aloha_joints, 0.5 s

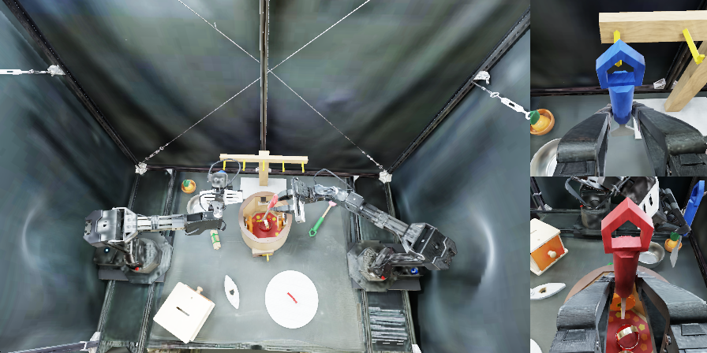R joints -38 -13 29 82 42 -95, 146 -42 312, -10 95 -30, 99 11 1, 17. L joints 12 -1 19 -115 -72 78, 258 144 253, 87 1 -49, 1 -100 1, 17. Camera -204 -17 1252, 44 0 -90, 3 -100 1
[0.216, -0.012, 0.323, -2.015, -1.265, 1.369, 0.28, -0.664, -0.226, 0.501, 1.433, 0.725, -1.659, 0.28]

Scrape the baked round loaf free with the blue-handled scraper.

[0.207, -0.011, 0.331, -2.015, -1.269, 1.367, 0.00, -0.663, -0.195, 0.584, 1.569, 0.714, -1.828, 0.00]
